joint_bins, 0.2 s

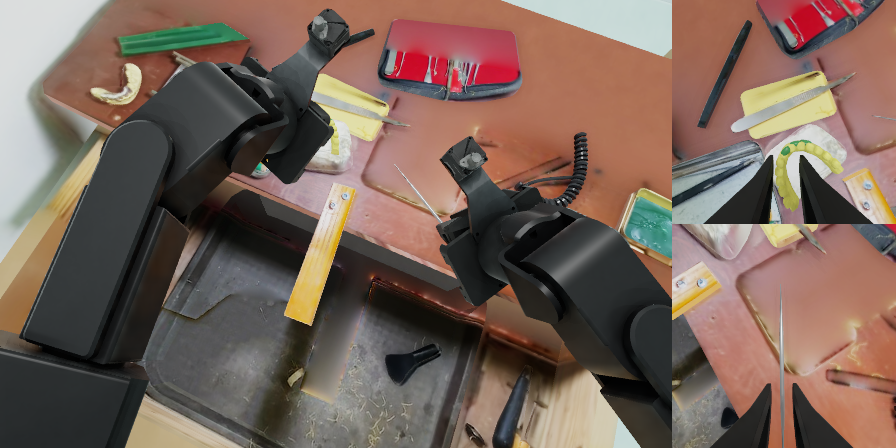R joints -29 14 40 -81 -28 1 63, 501 -58 18, 44 31 -85, 58 -82 0, 16. L joints 43 -11 -28 56 24 -27 -58, 606 92 48, 42 -35 -84, -69 -72 -5, 20. Camera 357 66 525, 28 -1 -96, 0 -100 1

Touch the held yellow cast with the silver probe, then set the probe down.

128 128 127 128 126 131 128 45 128 128 128 128 128 128 128 51
